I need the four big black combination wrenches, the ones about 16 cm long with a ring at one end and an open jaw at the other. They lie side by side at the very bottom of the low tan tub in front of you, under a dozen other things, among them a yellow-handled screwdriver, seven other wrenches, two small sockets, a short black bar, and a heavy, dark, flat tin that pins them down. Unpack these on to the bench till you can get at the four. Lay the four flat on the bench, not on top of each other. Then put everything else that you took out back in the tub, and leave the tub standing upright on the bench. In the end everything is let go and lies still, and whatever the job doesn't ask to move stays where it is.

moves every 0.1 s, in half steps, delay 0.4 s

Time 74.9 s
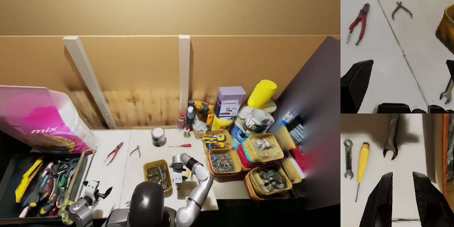C549 R514741329507600500400507499020e538676304 L410720306531559575593496464083e415715242

R448504500502488500500
R444506499502486500500
R456504502502492500500
R468502503502494500500
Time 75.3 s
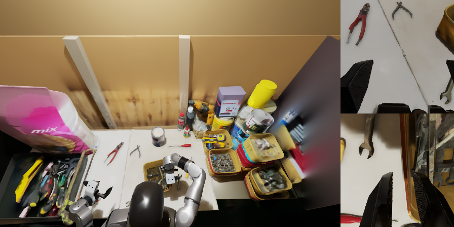C549 R502741328508600500401508487020e530677308 L410720306531559575593496464083e415715242

R478506504500494500500
R484512503
R486514503500494500500
R492514503
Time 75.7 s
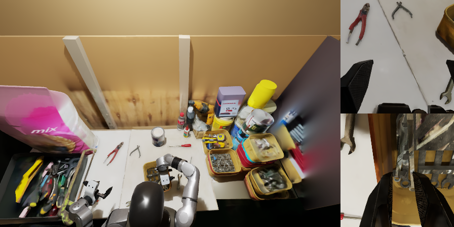C549 R492743327508600501403508479020e524678310 L410720306531559575593496464083e415715242

R494512502502496500500
R494514500
R494514500502496498500
R494514502
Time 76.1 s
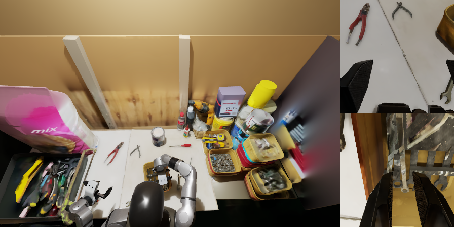C549 R490744327508600500403508477020e521679310 L410720306531559575593496464083e415715242

R496510502502496498500
R502508502
R504504502
R504504502
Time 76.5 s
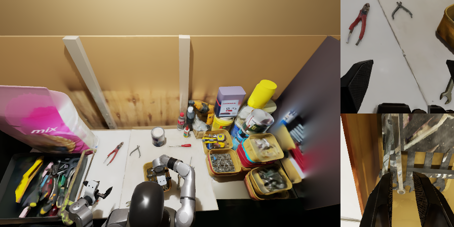C549 R488746327508600501404508474020e520681310 L410720306531559575593496464083e415715242

R504504502
R504504502
hold
hold
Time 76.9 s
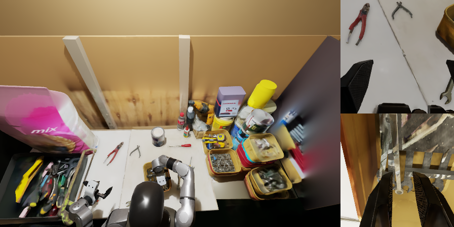C549 R488747327509600502404509473020e519681310 L410720306531559575593496464083e415715242

hold
hold
R503516510498496502495
R505534518498492502495
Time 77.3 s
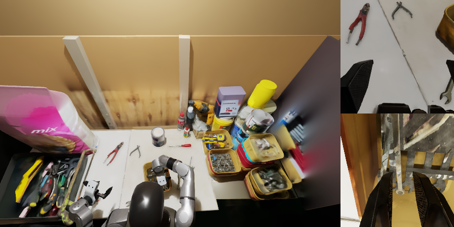C549 R488747328509600502404509473020e519682310 L410720306531559575593496464083e415715242

R507544517500494502500
R509544513
R507532507
R504522506
R502516504
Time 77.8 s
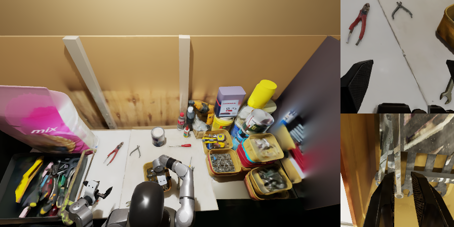C549 R488752329507600501405507470016e517685310 L410720306531559575593496464083e415715242

R502516502
R502514502
R502514504
R502508502
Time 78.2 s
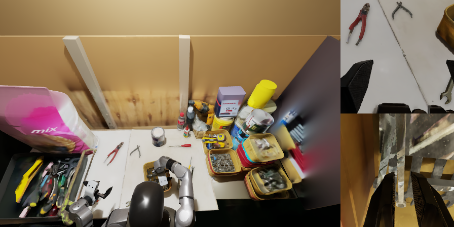C549 R489757330507600501405507470016e516688310 L410720306531559575593496464083e415715242

R502504502
R502502500500500498484
R502500500500500498484
R502500500500500500492
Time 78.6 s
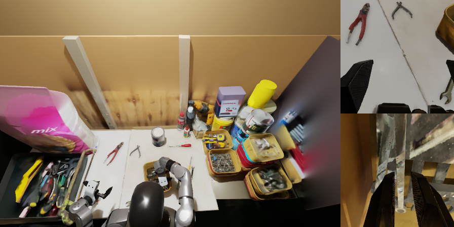C549 R489760330507600501405507470016e516689310 L410720306531559575593496464083e415715242

R502500500500500500492
R502500502500500500492
R502476502
R500454500
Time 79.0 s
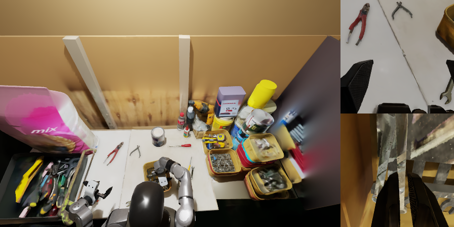C549 R489760330507600501405507470008e515690310 L410720306531559575593496464083e415715242

R496418498498500504492
R486396495495500512492
R485392491495498514492
R485400491495498514492
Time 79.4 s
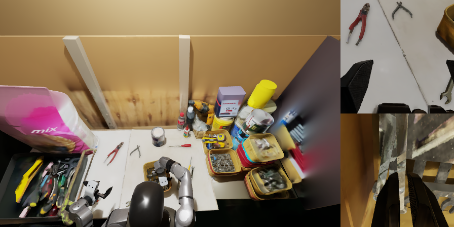C549 R490758330508600502405508470008e516688310 L410720306531559575593496464083e415715242

R487440489495498510492
R487472491495498506492
R490490495
R492492499
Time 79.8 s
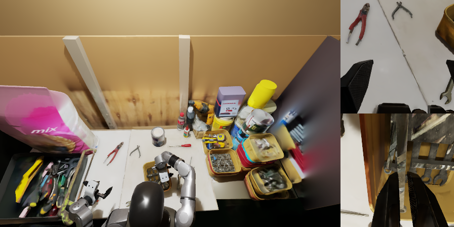C549 R490739331504600502405504470008e520678310 L410720306531559575593496464083e415715242

R492492501
R492492501
R494494500
R496496500
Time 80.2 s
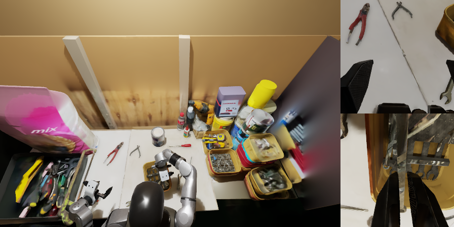C549 R490737330503600499405502470008e521676310 L410720306531559575593496464083e415715242

hold
hold
hold
hold
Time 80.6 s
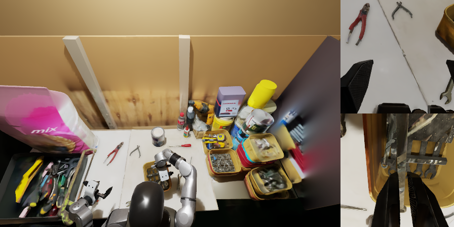C549 R489736330502600499405501470008e522675310 L410720306531559575593496464083e415715242

R526500504502508500492
R555500508506514500492
R575502508508518499492
R579508506506518498492
R581510504506518498492
R552510502504510498492
R552510502504510498492
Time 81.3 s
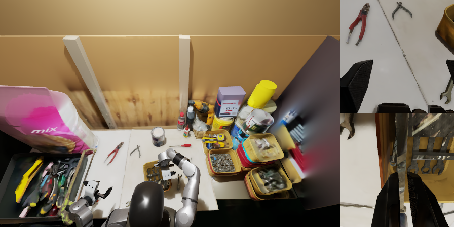C549 R495735332501600502403501476008e527674308 L410720306531559575593496464083e415715242

R563508505504514498492
R583508507506520496492
R554508502504512496492
R552510502504512498492
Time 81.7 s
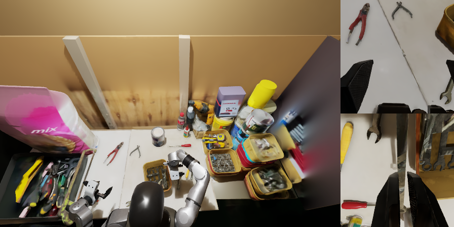C549 R507735333500600506401501488008e538673304 L410720306531559575593496464083e415715242

R564512503504514498492
R583512507506520498492
R555510506504512498492
R557514505504512498492
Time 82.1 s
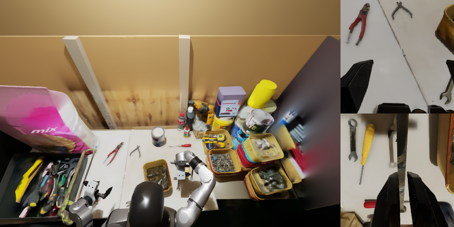C549 R518735335502600509400502498008e543673301 L410720306531559575593496464083e415715242

R565518507504516498492
R585520509506522498492
R557514505504514498492
R555522506504512498492
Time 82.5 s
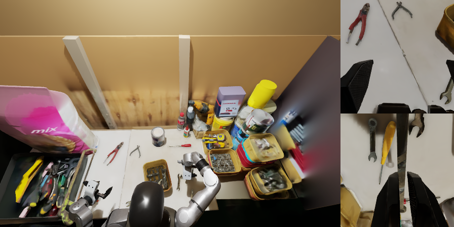C549 R529736336502599512400501509008e548674297 L410720306531559575593496464083e415715242

R561534507506516498492
R575540508506520496492
R565552509508522497492
R555564508508522497492
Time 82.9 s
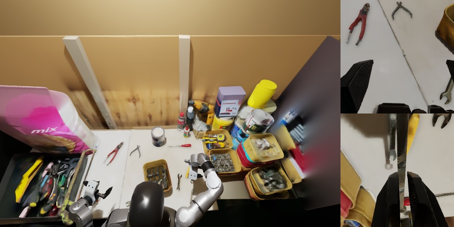C549 R540738337504599515402501519008e551675294 L410720306531559575593496464083e415715242

R538556503506516496492
R524560502504510496492
R514572499502506496492
R512568497
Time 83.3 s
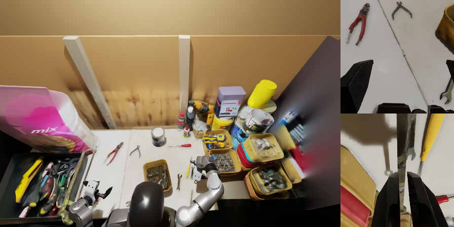C549 R550746338506598517405500531008e552679294 L410720306531559575593496464083e415715242

R514552499
R516546499
R514536495
R515522493
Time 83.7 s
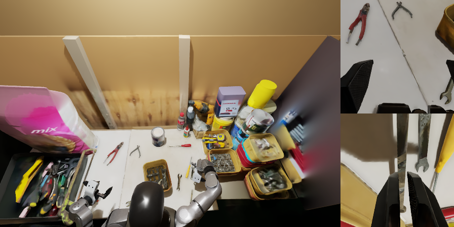C549 R552757339507598519407500537008e551685295 L410720306531559575593496464083e415715242

R513512493
R511510491
R511510491498500496514
R511508489498500496511
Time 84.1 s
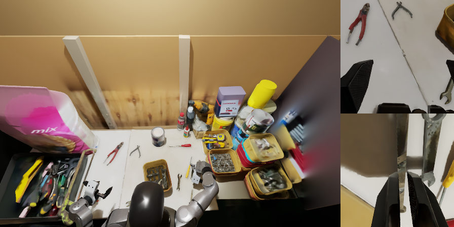C549 R552763339507598520407499538008e549689297 L410720306531559575593496464083e415715242

R511508489498500496508
R507506491
R504506494
R502504496
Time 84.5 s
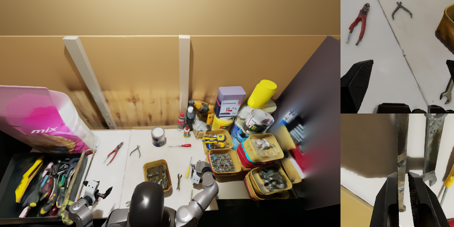C549 R552764340508598520407499538014e549689297 L410720306531559575593496464083e415715242

R502476498
R500448498
R484422497496492498500
R464414497492486499500
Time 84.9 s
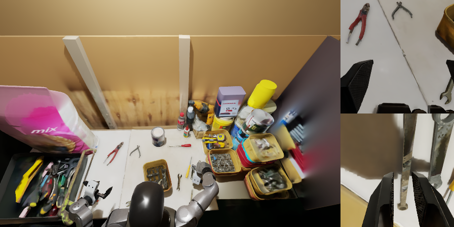C549 R553764339509598520407501538018e550689296 L410720306531559575593496464083e415715242

R466444497492488501500
R480478496494494502500
R490496499
R490496503
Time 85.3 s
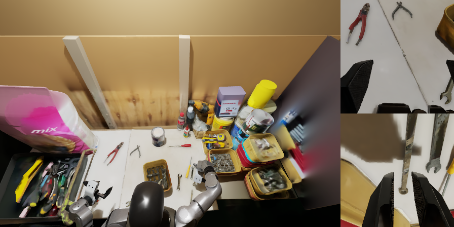C549 R553753339512597519406505534018e552684295 L410720306531559575593496464083e415715242

R492496505
R493496507
R493496507
R496496504
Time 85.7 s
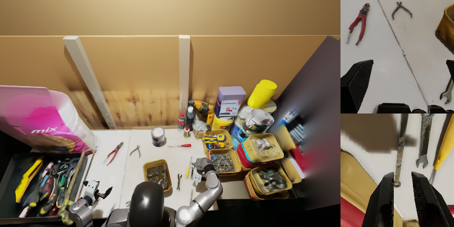C549 R552750337512598516405506532018e551681295 L410720306531559575593496464083e415715242

R496498502
hold
hold
hold
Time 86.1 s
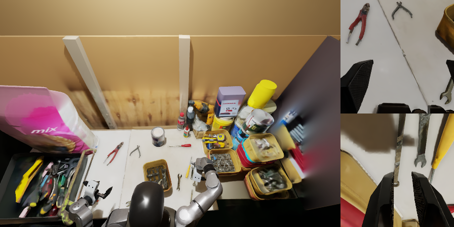C549 R551750338511598516405505532018e551681295 L410720306531559575593496464083e415715242

R490482499500498498500
R482464497498494496500
R455460492494490496500
R435470485490486495500
R439480485492488497500
R435488487492490497500
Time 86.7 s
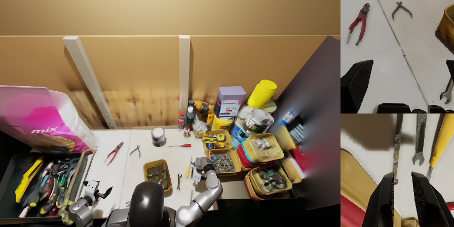C549 R550747339512598517405506531018e551679295 L410720306531559575593496464083e415715242

R429492486492490495500
R423492488492488495500
R421494486492488497500
R423496486494488495500
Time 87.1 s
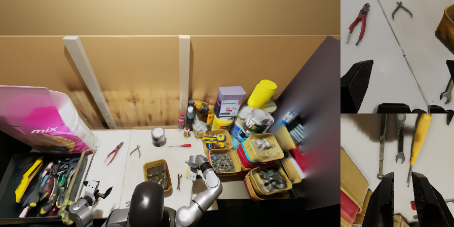C549 R541742337513598514404510524018e550677296 L410720306531559575593496464083e415715242

R423498486494488495500
R423498486494488495500
R423498488492488495500
R425498488492490497500
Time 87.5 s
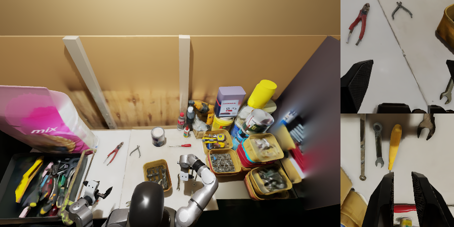C549 R526741335516598510402515515018e544676301 L410720306531559575593496464083e415715242

R425498490494490496500
R427496492494492495500
R429496492494490495500
R439500495496494496500
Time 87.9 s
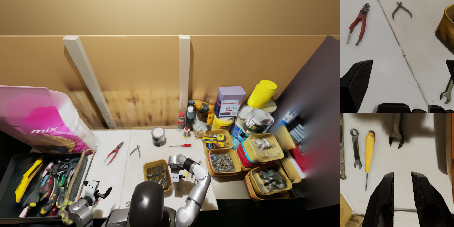C549 R513741333519598507402518506018e537677305 L410720306531559575593496464083e415715242

R452504498496496496500
R462504499498496498500e454496506
R474502500498498498500e464492503
R490510499498498498500
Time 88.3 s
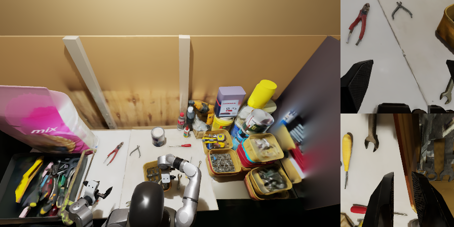C549 R499741331522598504402522497018e525678309 L410720306531559575593496464083e415715242

R496520498496498498500
R500520500
R502518500498496496500
R502516502
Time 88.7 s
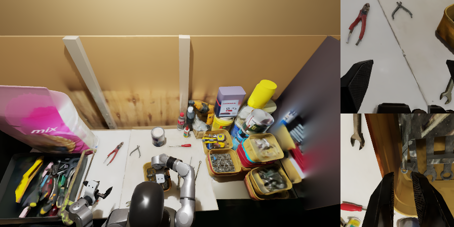C549 R493742331522597504403523495018e519678310 L410720306531559575593496464083e415715242

R502516502
R502516502
R502514502500498498500
R504510502
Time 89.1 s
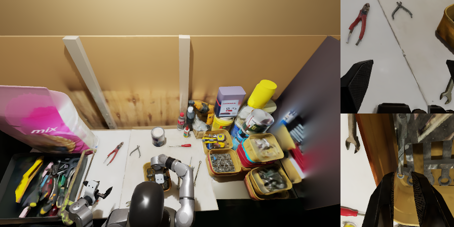C549 R492745330523597502403523492018e517680310 L410720306531559575593496464083e415715242

R504506502
R504504500e494494500
R506504500
R504502500
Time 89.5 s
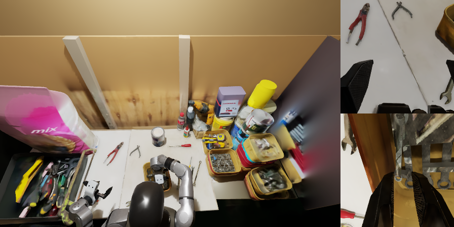C549 R491746330523597502403523492018e516681310 L410720306531559575593496464083e415715242

hold
hold
hold
hold
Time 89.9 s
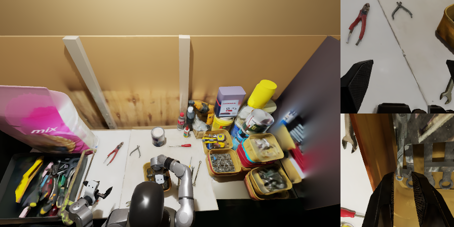C549 R492747330523597502403523491018e515681310 L410720306531559575593496464083e415715242

hold
hold
hold
R506522502500502498500
